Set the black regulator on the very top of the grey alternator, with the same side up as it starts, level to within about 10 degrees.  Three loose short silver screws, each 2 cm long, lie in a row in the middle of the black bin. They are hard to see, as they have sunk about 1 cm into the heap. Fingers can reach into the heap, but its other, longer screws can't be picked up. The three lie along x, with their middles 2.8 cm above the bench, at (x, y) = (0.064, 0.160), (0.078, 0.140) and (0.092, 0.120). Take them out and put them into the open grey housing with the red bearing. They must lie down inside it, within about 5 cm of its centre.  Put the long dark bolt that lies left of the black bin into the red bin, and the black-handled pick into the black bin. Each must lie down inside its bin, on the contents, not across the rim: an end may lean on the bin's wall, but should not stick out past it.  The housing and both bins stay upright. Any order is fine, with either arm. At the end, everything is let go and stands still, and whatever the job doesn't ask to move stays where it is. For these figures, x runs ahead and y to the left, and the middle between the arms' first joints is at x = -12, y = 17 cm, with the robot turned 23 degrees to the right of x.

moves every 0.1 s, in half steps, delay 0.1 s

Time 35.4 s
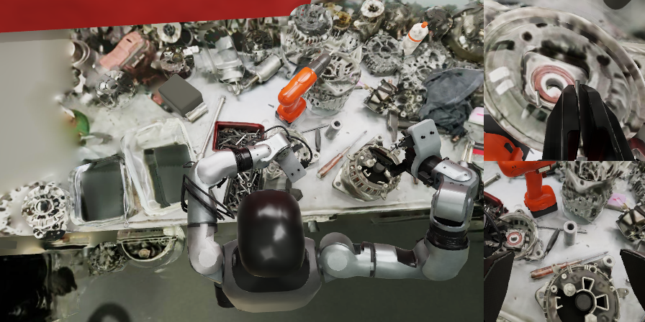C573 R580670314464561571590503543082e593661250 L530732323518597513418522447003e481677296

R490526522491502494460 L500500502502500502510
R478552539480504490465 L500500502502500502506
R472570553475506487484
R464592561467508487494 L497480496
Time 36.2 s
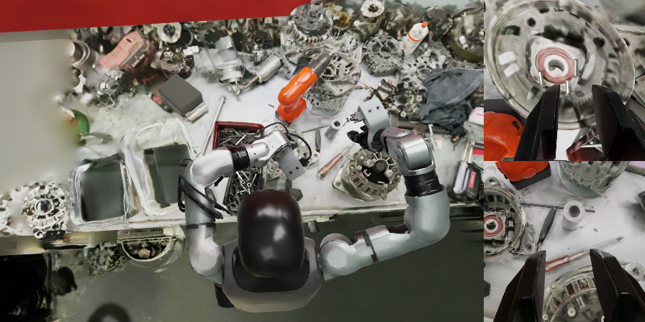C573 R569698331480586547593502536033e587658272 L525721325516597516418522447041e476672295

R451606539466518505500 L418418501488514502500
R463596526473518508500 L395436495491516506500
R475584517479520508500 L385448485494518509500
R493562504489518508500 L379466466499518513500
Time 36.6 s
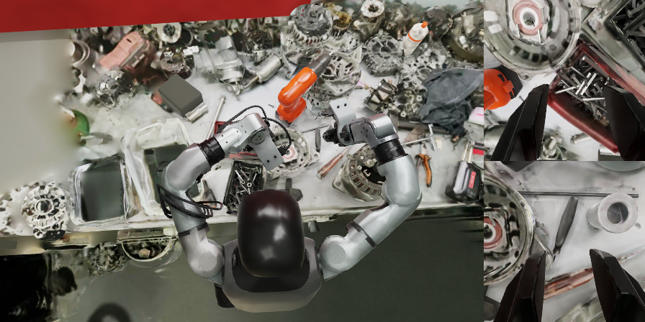C573 R562719335482594529596510527033e581665284 L506709326512599511414516451044e463666290

R493540497498514509500 L382476453501520514500
R494514501505508505500 L383482447503518516500
R488502511509502504500 L383486447504518518500
R485500515509500504500 L385488448504518518500
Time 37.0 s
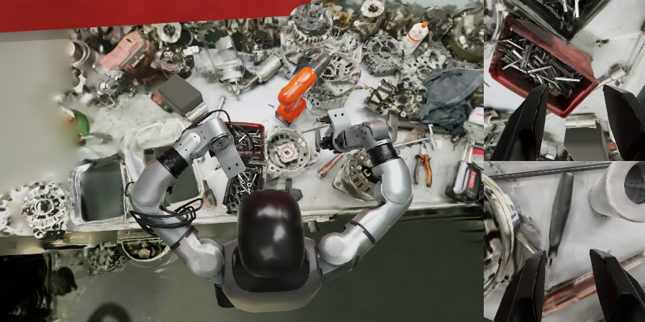C573 R562728333482595526597513520033e582673286 L483705318505599512410510458044e449664279

R489508515507500503500 L389490450504518518500
R492504512 L410492460503516516500
R496496509 L424498467501512514500
R500492508e500512502 L450504476498510509500
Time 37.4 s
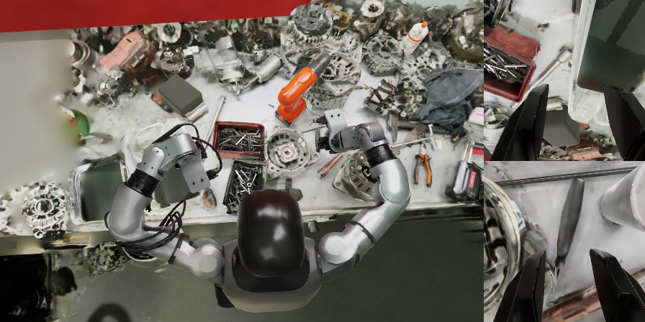C573 R561730334481594528597514520033e582675286 L465701311497599517406503465044e441664268

R499490506e500514502 L466508483497504505500
R499486506 L484508491
R502486508 L493504495
R500496502 L498504498
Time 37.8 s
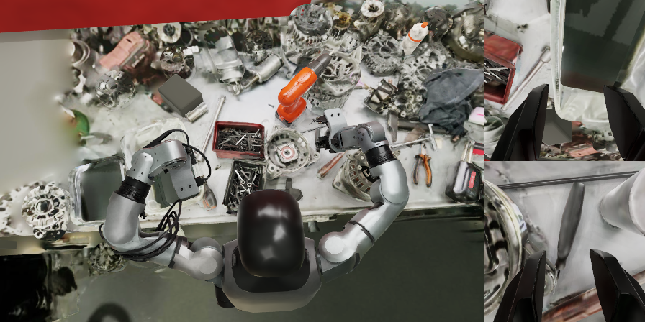C573 R560729335481594529597514520033e582676286 L461702309495598517406500467044e439664264

L500504498
L500504498
hold
hold
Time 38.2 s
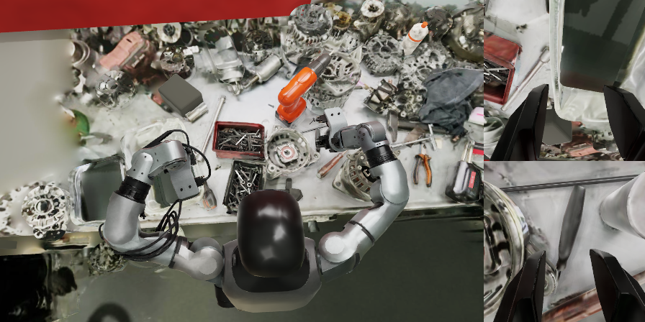C573 R560729335480594529597514520033e582676286 L460702309494598517406500467044e439664264

hold
hold
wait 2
R497512507494506501500
R496526511488512502500
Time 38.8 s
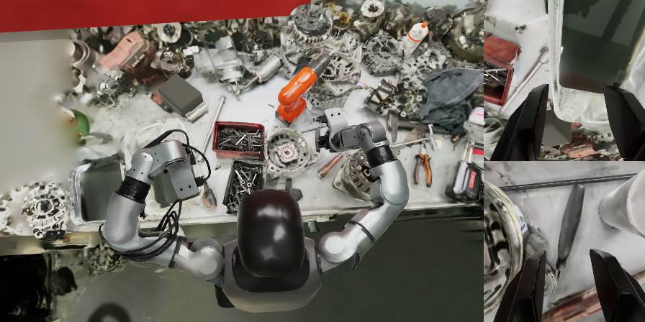C573 R560730335481594528597514520033e581677287 L460702309494599516406500467044e439664264

R500532512490512502500
R504530511494508501500
R502524512
R502522508
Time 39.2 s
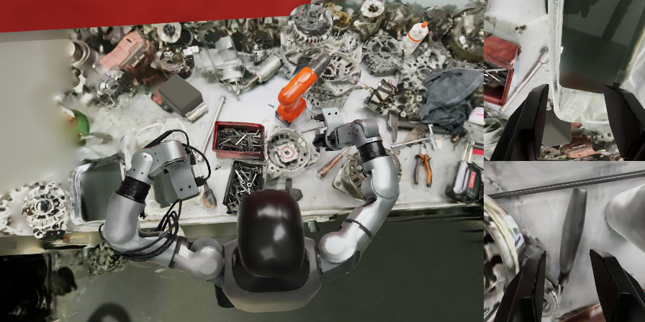C573 R559735337481595524598516514033e578679290 L460702309494599516406500467044e439664264

R500518508
R499518506e493520504
R501512506e495516503
R501502504
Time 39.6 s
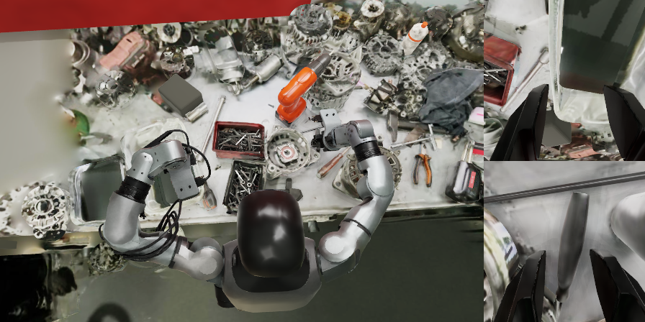C573 R559738338481595525598516514033e576681290 L460702309495599516406500467044e439664264

R502502500500500498467
R500502498500500500467
R500500500500500500481
R500500500500500500484
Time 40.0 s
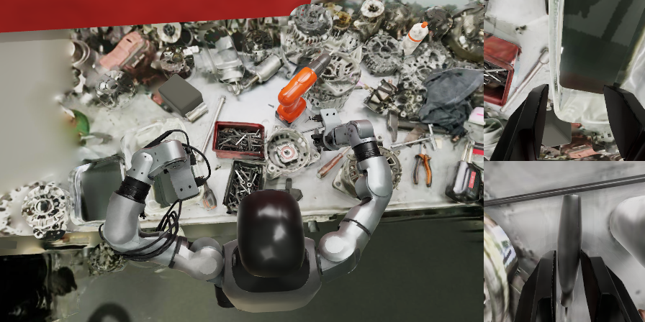C573 R559738338481595525598516514017e576682290 L460702309495599516406500467044e439664264

R502500500500500498483
R502500500500500500483
R504490499
R508478500
R510466498
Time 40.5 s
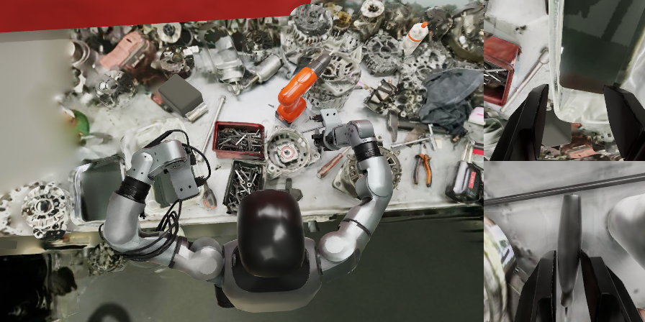C573 R560738338482595524598515513017e576681290 L460702309495599516406500467044e439664264

R506458501
R504448497
R497436495
R497444495
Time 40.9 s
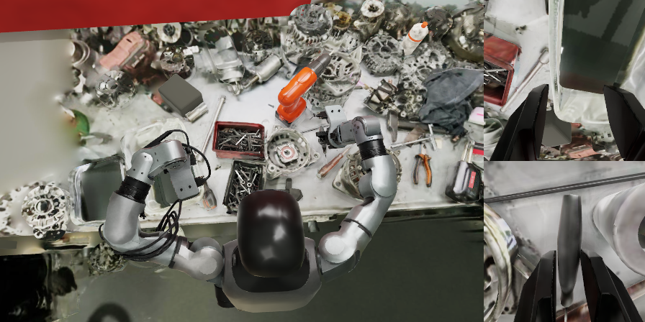C573 R561730337483595525598514514017e577678290 L460702309495599516406500467044e439664264

R495456495
R495474497
R496486499
R496492501
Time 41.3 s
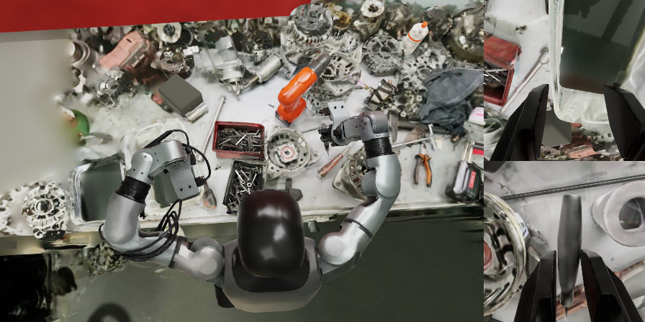C573 R561725336483595524598514514017e577675290 L460702309495599516406500467044e439664264

R495494503
R496494503
R496494503
R496494503
R496496503
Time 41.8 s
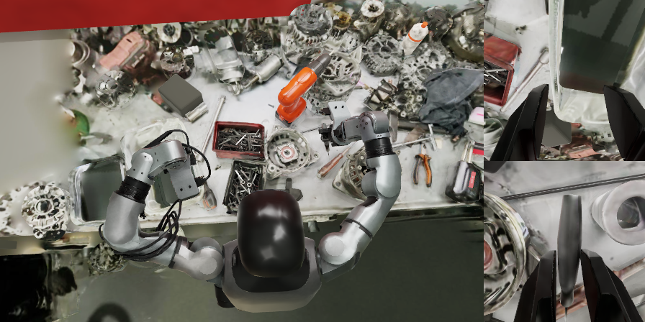C573 R561725337482595525598515514017e577675290 L460702309495599516406500467044e439664264

R498496500
hold
hold
hold
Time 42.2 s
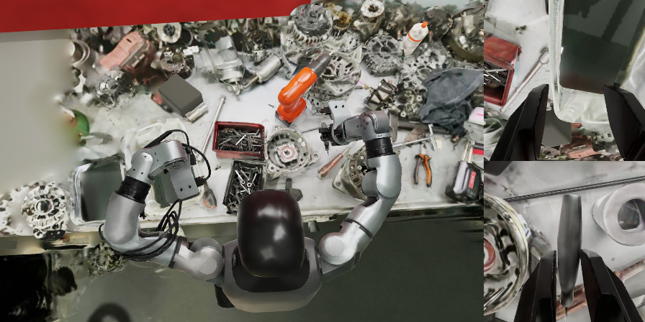C573 R561724337481595525598516514017e577674290 L460702309495599516406500467044e439664264

hold
R496484503505492495490
R491470504509484492490
R480446504516466487490
R476432501519456482490
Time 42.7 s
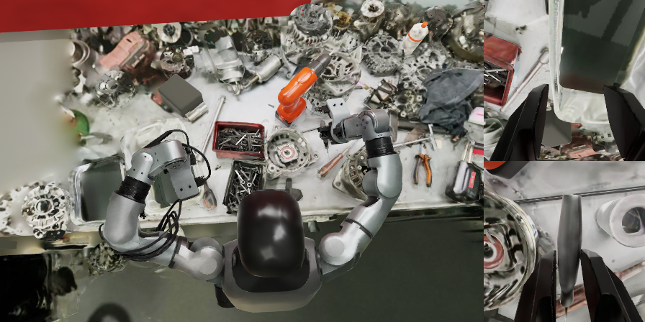C573 R558718338480594528596513523017e577672289 L460702309495599516406500467044e439664264

R467434489520442479490
R456446476517436482490
R445468462512430487490e510458478
R435484454509428492490e510464478
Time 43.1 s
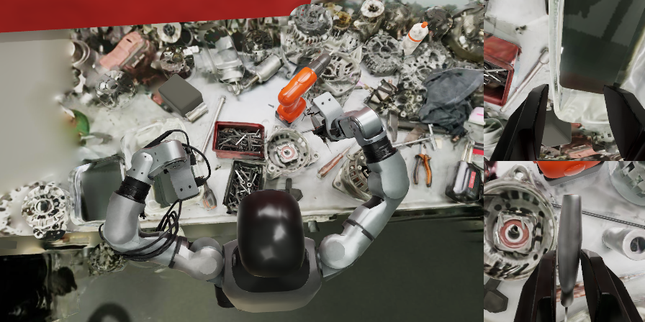C573 R550706335476592532581502558017e578665288 L460702309495599516406500467044e439664264

R431500445504426497490
R427508442500424498490
R425500444504424499490
R425498446504424501490
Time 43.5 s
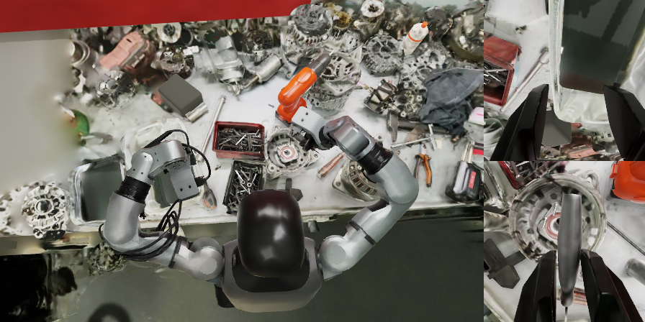C573 R537705324463591519548501588017e579661285 L460702309495599516406500467044e439664264

R425498444504424501490
R425496446504424501490
R423496445504424501490
R425494446504426501490
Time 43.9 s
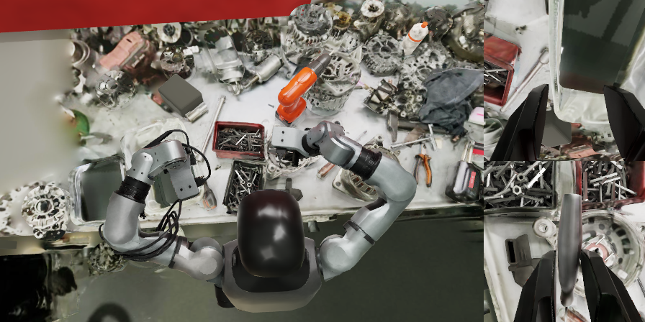C573 R523703314456590501504501600017e576660287 L460702309495599516406500467044e439664264

R427494446504426501490
R427494446507426503490
R427496446505426503490
R428494448505426503490
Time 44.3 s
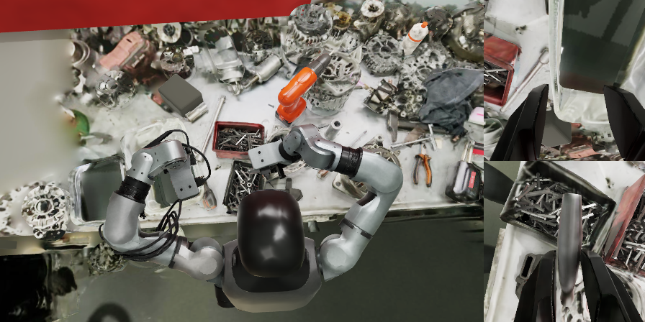C573 R510702303458589482459500591017e568659291 L460702309495599516406500467044e439664264

R431496453505428503490
R434500459505432505490
R451520471501446506490
R464538485500458508490
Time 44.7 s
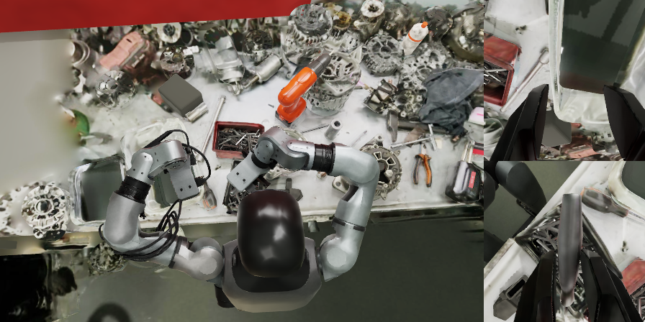C573 R498703293467588466425497566017e559662296 L460702309495599516406500467044e439664264

R489566504498476509490
R501586516496486509490e504552511
R508588521503494504490e504542507
R506582517508496498490
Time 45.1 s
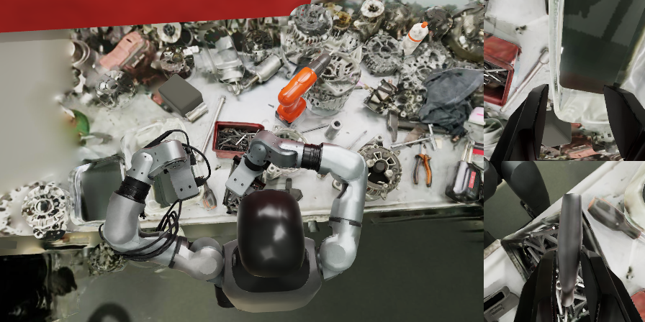C573 R498716295467586460419496558017e556669298 L460702309495599516406500467044e439664264

R504570509515498493490
R501562506518498488490
R500550502518498488490
R500542500516498488490
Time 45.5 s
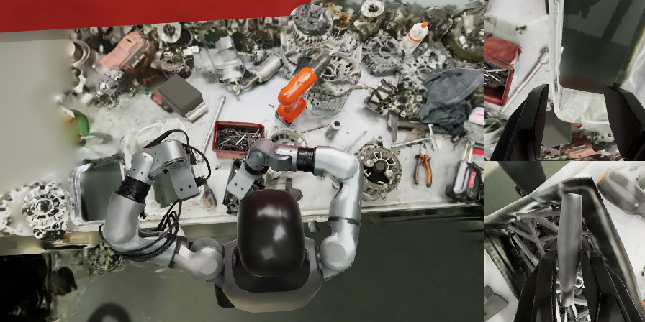C573 R498727296473590467418496557017e555672299 L460702309495599516406500467044e439664264

R500524502511500494490
R500512500505498497490
hold
hold
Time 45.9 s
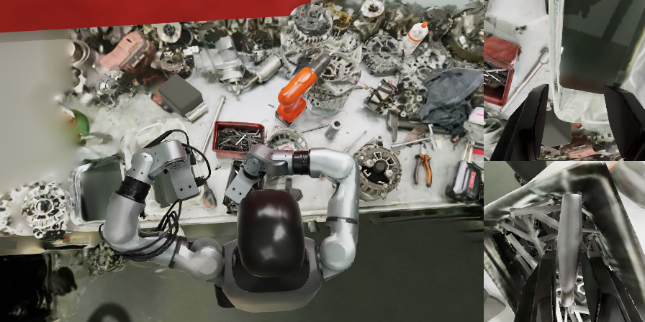C573 R499730296475592471418496558017e553673299 L460702309495599516406500467044e439664264

hold
hold
hold
hold
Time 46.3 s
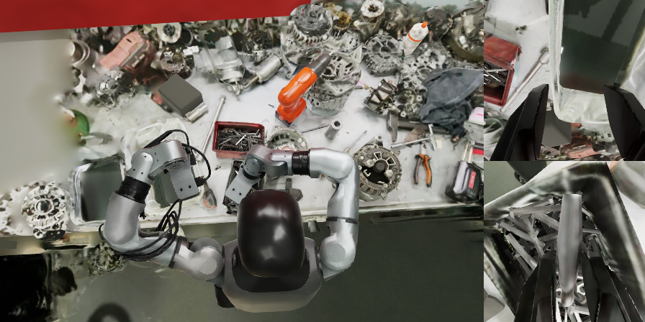C573 R499730296476593471418496557017e553673299 L460702309495599516406500467044e439664264

hold
hold
R500500500500500500514
R500500500500500500509
R500500500500500500506
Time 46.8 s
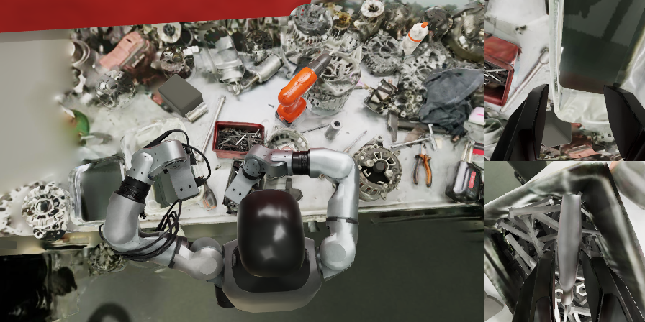C573 R499730296476593471418496557026e553673299 L460702309495599516406500467044e439664264

hold
hold
hold
R505482505500504500500
R510464508500506500500
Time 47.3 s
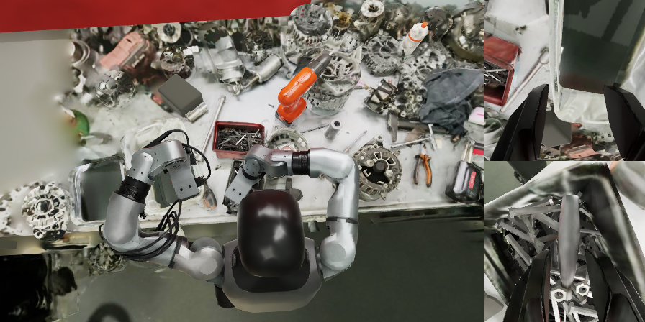C573 R499729296475593472418495557026e554671299 L460702309495599516406500467044e439664264

R521438514498514500500
R530420514496518501500
R547432509496530501523
R559450498496540501523
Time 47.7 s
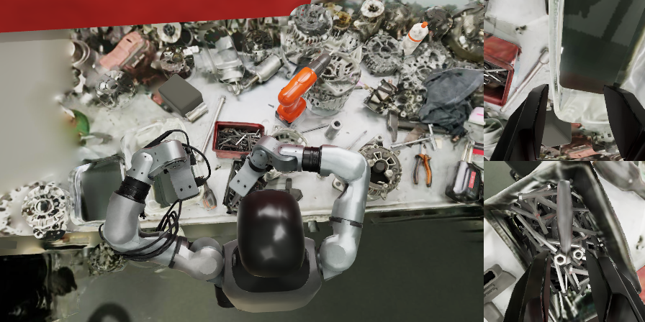C573 R504717300472593476425494566035e561666296 L460702309495599516406500467044e439664264

R577478488498554498513
R586496482500562498500
R596508478499566496500
R599512475499568496500
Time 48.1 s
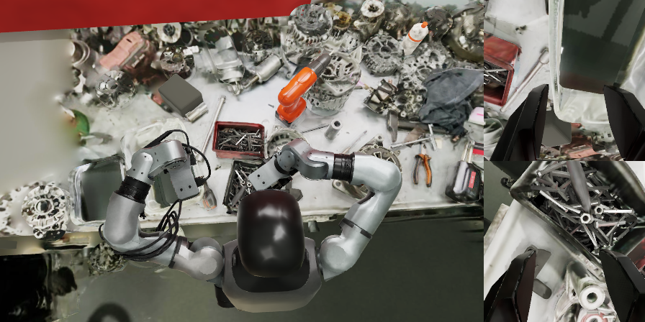C573 R519714299465593489454493588048e575662288 L460702309495599516406500467044e439664264

R585522478496562499500
R573532479492556502500
R540546486489540506500
R517556492486530511500
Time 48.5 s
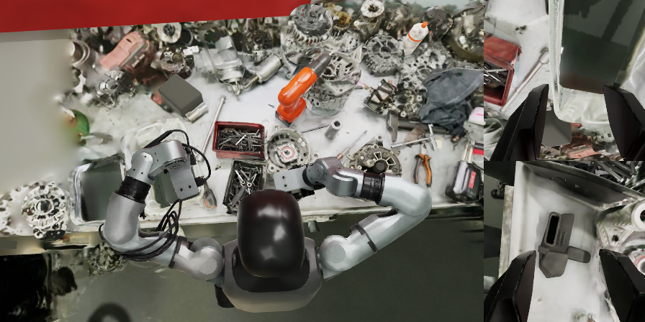C573 R533719297462593501488494599048e585662278 L460702309495599516406500467044e439664264

R499556496486518511500
R496548501490512510500
R492540502495508505500
R492536502497506505500
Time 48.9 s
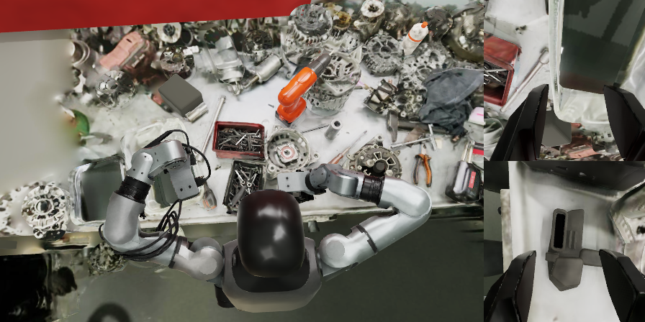C573 R531727296456590497495501600048e587666278 L460702309495599516406500467044e439664264

R496524501
R502514500
R504506499
R504506499
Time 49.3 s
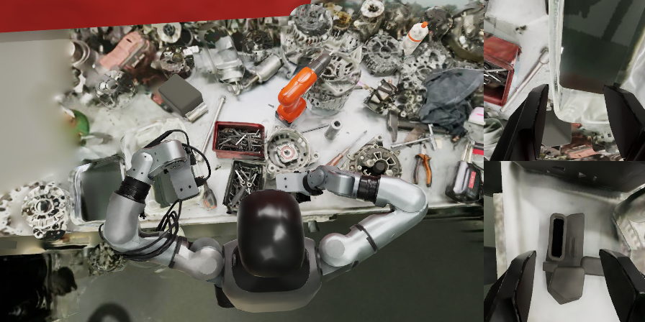C573 R530730296455589498496501600048e587668279 L460702309495599516406500467044e439664264

R506506499
R505506497
R504504497
hold
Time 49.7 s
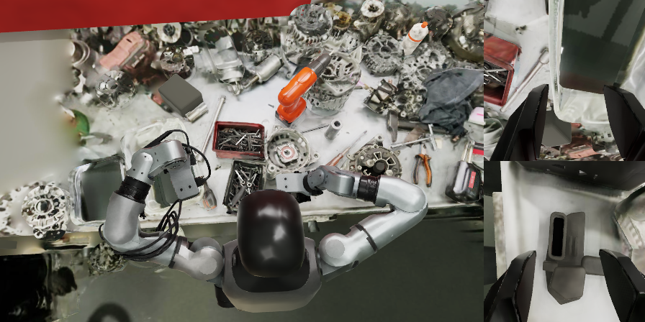C573 R531730296455589497497501600048e587668279 L460702309495599516406500467044e439664264

hold
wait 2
R494514501
R487526505
R483532506
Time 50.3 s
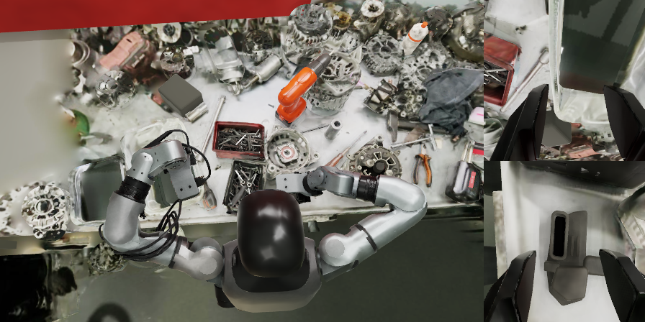C573 R530733296455589496497502600048e586669280 L460702309495599516406500467044e439664264

R485530505
R486526503
R486522503
R491514504
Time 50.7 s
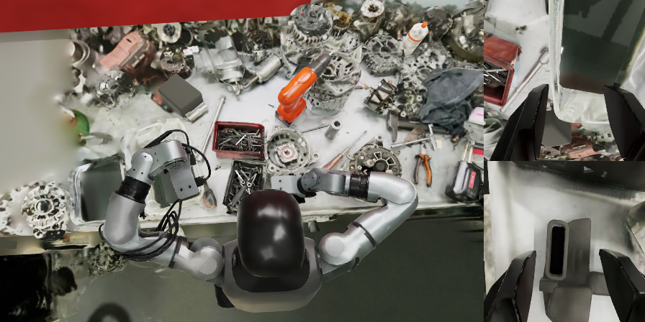C573 R528738296455589497497502600048e584673283 L460702309495599516406500467044e439664264

R496506503
R496500503502500502460
R496498499502498502460
R498498500500498502463
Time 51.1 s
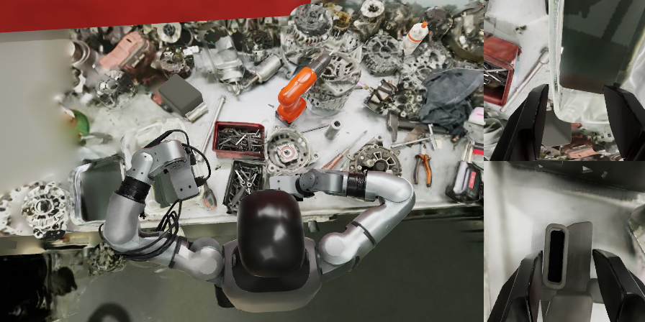C573 R527738296455589497498502600038e583674284 L460702309495599516406500467044e439664264

R498498500500498502463
R498500500500500500463
R502486500
R506474499
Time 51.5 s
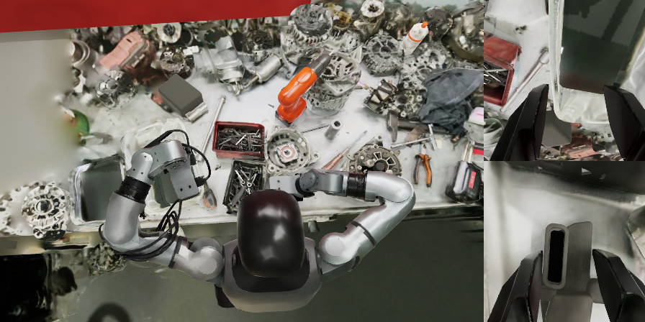C573 R528738297455590498497500600038e584673284 L460702309495599516406500467044e439664264

R508458498
R509452494
R507456494
R505466493
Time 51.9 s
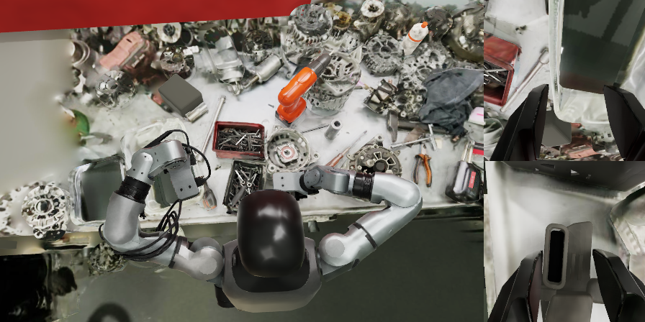C573 R530731298456590500498500600038e585669281 L460702309495599516406500467044e439664264

R501480494
R500490498
R498494498
R498496500
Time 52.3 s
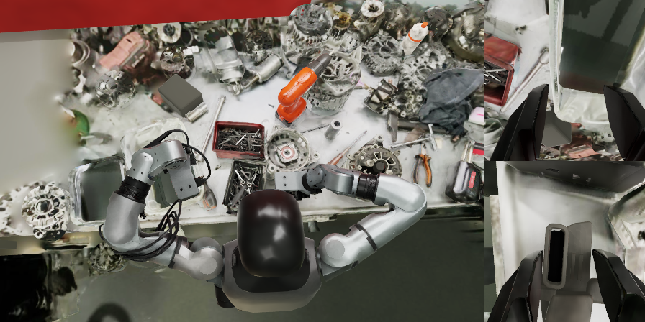C573 R530729297456590498498501600038e586667280 L460702309495599516406500467044e439664264

R498496500
R498496500
hold
hold
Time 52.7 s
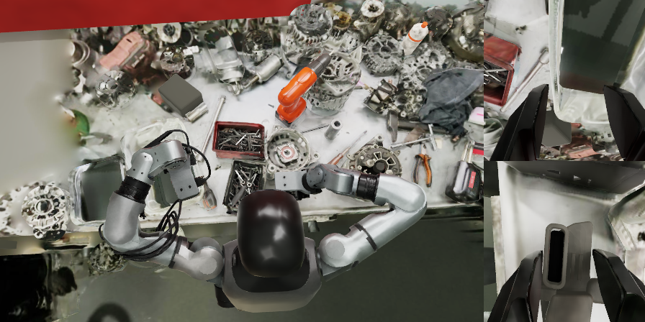C573 R530728297455589498497501600038e586667280 L460702309495599516406500467044e439664264

hold
hold
R505480503
R507460505
R524432515500508500490
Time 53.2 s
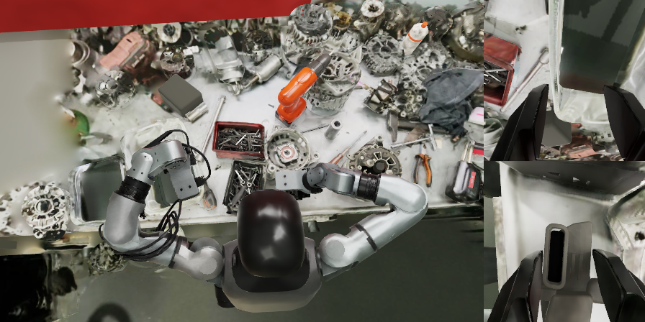C573 R531725298455589499498500600038e587665278 L460702309495599516406500467044e439664264

R537418521498516500490
R565416539498530502490
R584422548499540504490
R598426559501548504490
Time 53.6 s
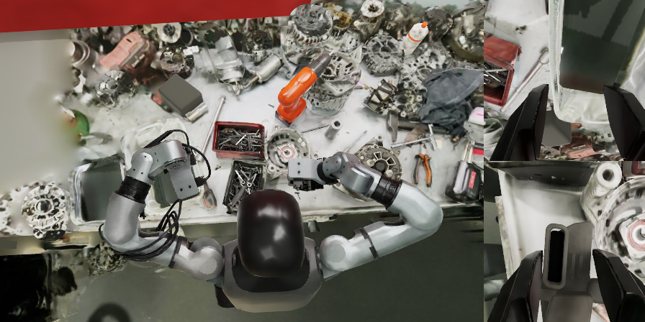C573 R540710303454589505513502599038e589661270 L460702309495599516406500467044e439664264

R601426565503550504490
R604426566503550504490
R606426568503552504490
R612428567505554503490
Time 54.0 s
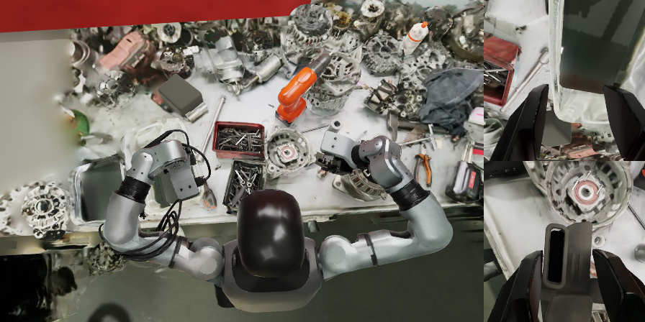C573 R557697314455587519541501591038e591659264 L460702309495599516406500467044e439664264

R615430564503556504490
R618448545502556502490
R620466528500556498490
R607500496497548496490
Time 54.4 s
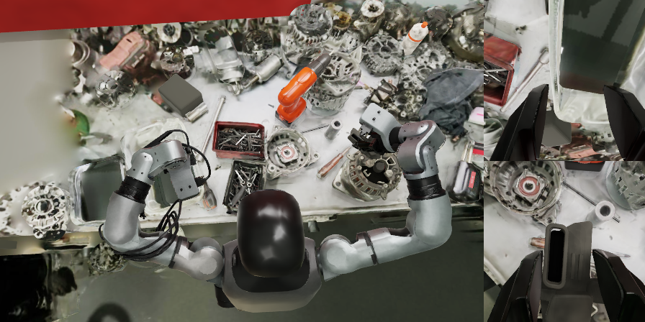C573 R576687322461586534568501573038e591659264 L460702309495599516406500467044e439664264

R597522476495542495490
R569544469494530493490
R546552476492520493490
R521560485493508495490
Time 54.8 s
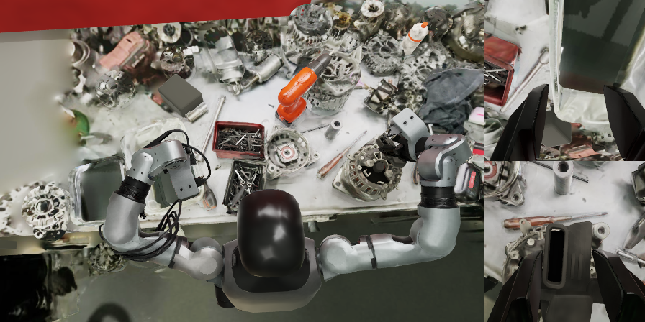C573 R590692318472588540583501556038e592660260 L460702309495599516406500467044e439664264

R509562494493502495490
R502550500495500497490
R500538502
R502528502
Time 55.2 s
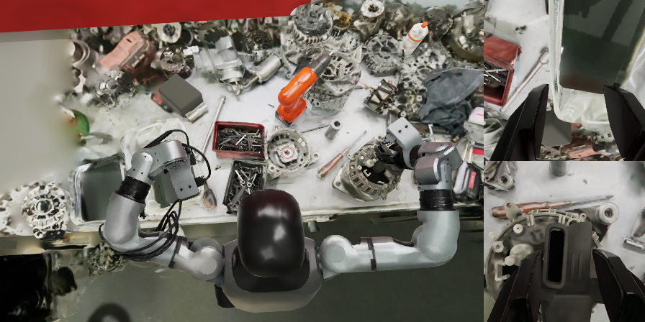C573 R592700317474589538583501555038e593661258 L460702309495599516406500467044e439664264

R502526500
R502516500
R502510500
R504504499
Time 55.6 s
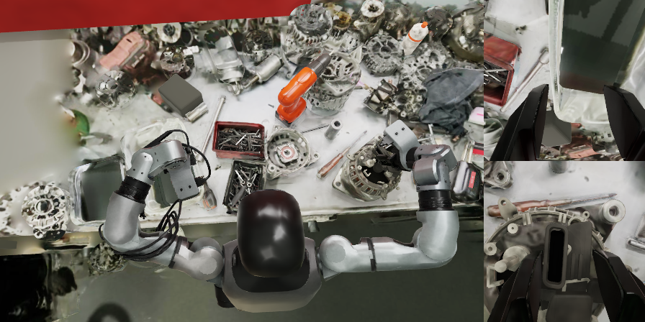C573 R591703317474589537583501555038e593661257 L460702309495599516406500467044e439664264

R504504499
R504504499
R504504499
R504504499
hold
